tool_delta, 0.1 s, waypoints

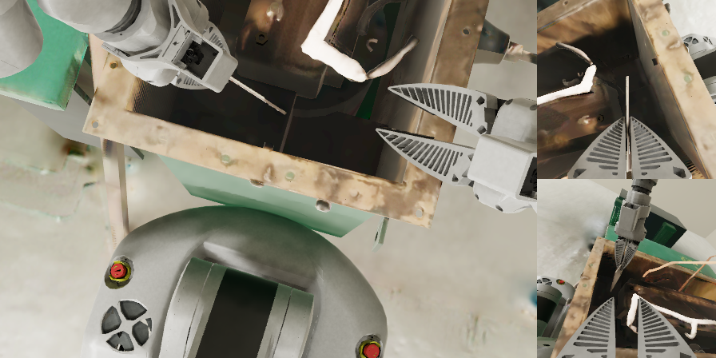R 135 696 179, -64 62 45, 25 -39 89, 35. L -60 825 265, 33 94 4, -54 22 -81, 5. Camera 1119, 0 99 16, 100 0 0

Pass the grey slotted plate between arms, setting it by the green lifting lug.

R500500500500500500501 L511494479508514490495
